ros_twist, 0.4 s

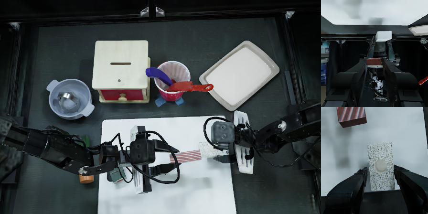R -36 -155 65, 3 59 -80, 100 -6 -1, 36. L -67 -43 123, 6 -93 -36, 100 6 1, 23. Camera -215 -2 866, 35 -1 -94, -4 -100 0

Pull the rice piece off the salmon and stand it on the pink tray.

right_twist: {linear: {x: 0.104, y: -0.053, z: 0.030}, angular: {x: 0.11, y: -0.01, z: -0.34}}
right_gripper: {position: 0.025}
left_twist: {linear: {x: 0.000, y: -0.021, z: 0.007}, angular: {x: -0.26, y: -0.05, z: 0.13}}
left_gripper: {position: 0.013}
